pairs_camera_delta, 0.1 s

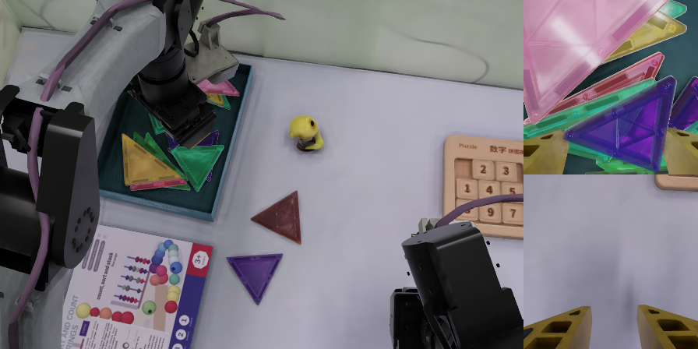R 172 143 684, 1 2 100, 100 2 -1, 30. L -119 -76 876, -1 39 92, 69 67 -27, 61. Camera 817, 0 -35 -94

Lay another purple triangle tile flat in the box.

R: position x=+0 y=+0 z=+0 rotation rx=-0.1 ry=+0.0 rz=+0.0 grip=+1 | L: position x=+3 y=-6 z=+3 rotation rx=+1.2 ry=+0.2 rz=-0.1 grip=-7
